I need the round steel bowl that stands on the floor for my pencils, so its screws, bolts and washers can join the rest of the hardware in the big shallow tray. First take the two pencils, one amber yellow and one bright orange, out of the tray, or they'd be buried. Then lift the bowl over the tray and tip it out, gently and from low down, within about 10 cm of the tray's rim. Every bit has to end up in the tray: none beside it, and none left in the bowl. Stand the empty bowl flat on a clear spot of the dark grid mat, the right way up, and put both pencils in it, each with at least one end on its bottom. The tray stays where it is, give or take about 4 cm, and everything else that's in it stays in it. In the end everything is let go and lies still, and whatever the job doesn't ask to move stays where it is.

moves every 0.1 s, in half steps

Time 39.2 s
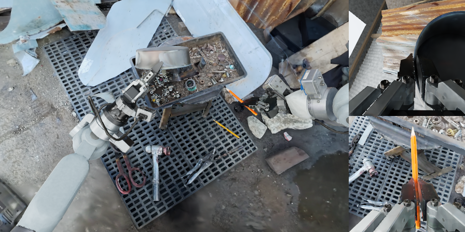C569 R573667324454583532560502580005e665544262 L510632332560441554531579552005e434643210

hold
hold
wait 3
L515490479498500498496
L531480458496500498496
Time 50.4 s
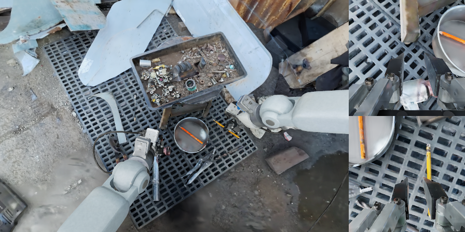C569 R584738327482598511558502581019e646593289 L516735312527574562596485476025e443650197

R539498516499500492500
R537504514498500494500
R533506512498500494500
R519502511
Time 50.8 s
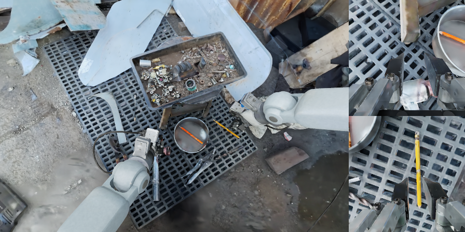C569 R590740328486599509558501581019e646592289 L516735312527574562596485476025e443650197

R509504509e485492509
R506510506e483496511
R509510509
R509508509
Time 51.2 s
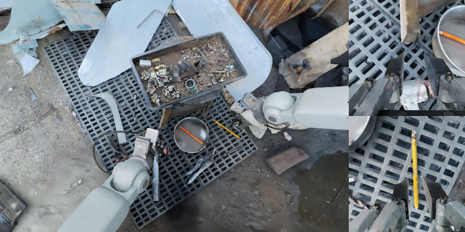C569 R591742329486599509558500582019e644592290 L516735312527574562596485476025e443650197

R506512500
R506514498
R506514498
R506508500
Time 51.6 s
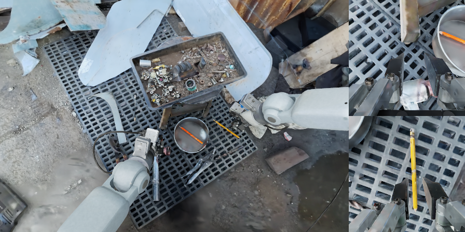C569 R592744329486599509558500581019e643594290 L516735312527574562596485476025e443650197

R504504498
hold
hold
R502522498
R500536496
